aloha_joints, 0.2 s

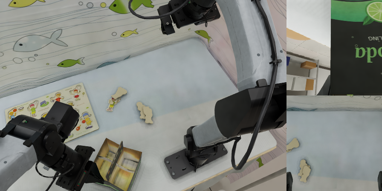R joints -13 77 98 -84 -6 -11, 273 -278 312, 47 -1 -88, -1 -100 1, 98. L joints -42 62 40 -72 37 -86, 32 66 115, -43 -42 -80, 70 -71 -1, 2. Camera -120 11 709, 48 -22 -85, -41 -91 0
[-0.731, 1.076, 0.706, -1.253, 0.641, -1.493, 0.02, -0.231, 1.344, 1.719, -1.471, -0.096, -0.201, 1.00]

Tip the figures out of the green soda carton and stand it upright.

[-0.719, 1.073, 0.695, -1.244, 0.682, -1.485, 0.00, -0.231, 1.344, 1.719, -1.471, -0.096, -0.201, 1.00]
